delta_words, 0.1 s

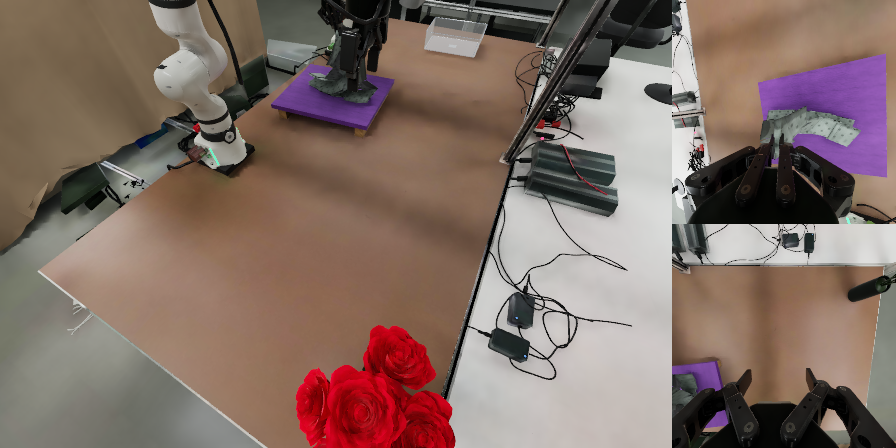R 47 290 567, -2 100 -2, -49 -2 -87, 90. L 0 440 1233, 26 95 -19, -81 32 48, 12. Camera 779, -2 81 58, 100 2 0

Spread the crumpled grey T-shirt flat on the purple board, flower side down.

L left 3 up 43 away 15 tipnear 5 ccw 5 tipright 1 close 12
